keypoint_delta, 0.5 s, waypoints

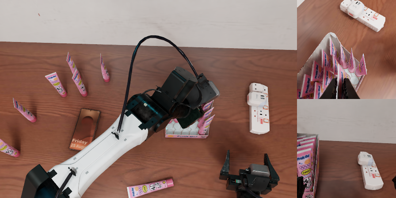R 270 682 157, 16 6 99, 98 -15 -15, 96. L 136 641 300, 62 70 37, 47 5 -88, 6. Camera 878, 0 90 44, 100 0 0

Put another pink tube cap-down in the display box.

R500500500500499500500499500 L505529503489508502495508492
